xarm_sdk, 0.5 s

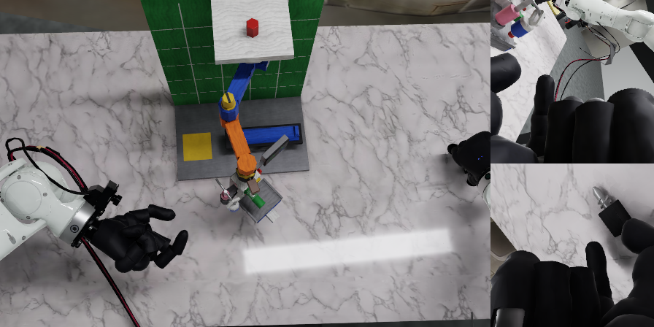R 489 -524 35, 1 -16 -99, -100 -8 0, 27, tips -16 -138 197, -5 -168 190, -30 -137 94, -13 -136 82, 2 -128 80. L 325 91 241, 54 -77 -33, -82 -57 -1, 25, tips -32 151 185, -21 173 181, -29 139 86, -18 136 76, 1 130 70. Camera 165 -24 1124, 29 0 -96, -2 -100 0
right.set_servo_cartesian([488.6, -523.7, 35.0, 179.9, -9.4, -85.1])
right.set_gripper_position(251)
right.move_thumb(-15.9, -138.5, 196.9)
right.move_index(-4.8, -167.7, 190.5)
right.move_middle(-29.7, -137.5, 94.5)
right.move_ring(-13.3, -136.2, 82.5)
right.move_little(1.9, -128.3, 80.2)
left.set_servo_cartesian([325.2, 91.0, 241.4, -177.7, -70.4, -57.7])
left.set_gripper_position(220)
left.move_thumb(-31.9, 150.6, 184.6)
left.move_index(-21.5, 172.5, 180.5)
left.move_middle(-28.9, 138.8, 85.5)
left.move_ring(-17.9, 135.7, 75.6)
left.move_little(1.0, 130.2, 69.6)

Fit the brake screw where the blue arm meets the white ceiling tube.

right.set_servo_cartesian([485.5, -531.3, 11.8, 179.3, -9.9, -85.2])
right.set_gripper_position(279)
right.move_thumb(-15.1, -139.1, 196.6)
right.move_index(-4.8, -167.5, 190.4)
right.move_little(1.9, -128.4, 80.1)
left.set_servo_cartesian([325.0, 91.2, 241.1, -177.6, -70.5, -57.7])
left.set_gripper_position(252)
left.move_thumb(-31.7, 150.7, 184.6)
left.move_index(-21.3, 172.2, 180.4)
